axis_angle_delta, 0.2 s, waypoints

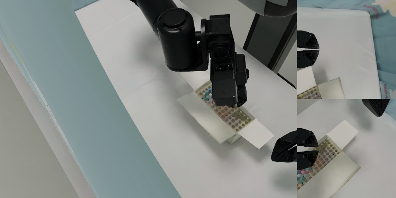R 234 146 130, -18 28 -94, 64 -69 -33, 6. L 284 311 149, 61 -22 -76, -34 -94 0, 0. Camera 703 335 894, -34 -39 -85, -75 66 0

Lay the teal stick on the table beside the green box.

right position: -0.4 -4.4 -0.8; rotation: -0.88 -0.47 0.02 13.6; gripper: 1.4
left position: 0.0 0.0 -0.1; rotation: -0.89 -0.27 0.37 0.1
